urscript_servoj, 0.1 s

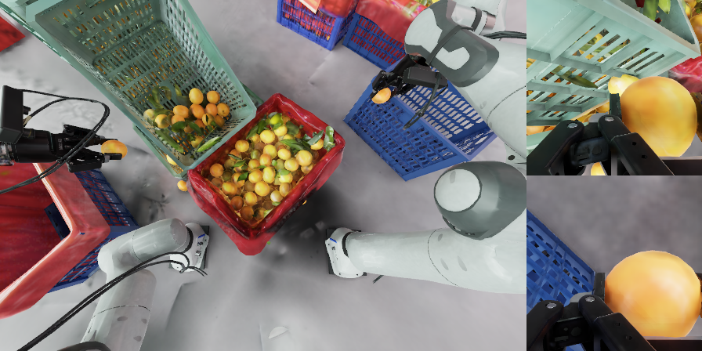R joints 4 6 -13 -101 9 104 -4, 577 -444 343, -4 13 -99, 11 99 13, 62. L joints 23 -53 17 -141 -30 84 -92, 265 438 482, 30 -62 -72, -85 -52 9, 51. Camera 67 -2 915, 29 3 -96, 3 -100 -2
servoj([0.0662, 0.1037, -0.2330, -1.7715, 0.1505, 1.8081, -0.0762]) # right
rq_move(74) # right
servoj([0.4044, -0.9235, 0.3035, -2.4595, -0.5194, 1.4705, -1.5976]) # left
rq_move(106) # left

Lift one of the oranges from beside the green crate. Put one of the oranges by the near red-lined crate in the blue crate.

servoj([0.0519, 0.1090, -0.2413, -1.7480, 0.1489, 1.8082, -0.1235]) # right
rq_move(189) # right
servoj([0.4047, -0.9655, 0.2836, -2.4874, -0.5576, 1.4695, -1.6271]) # left
rq_move(220) # left
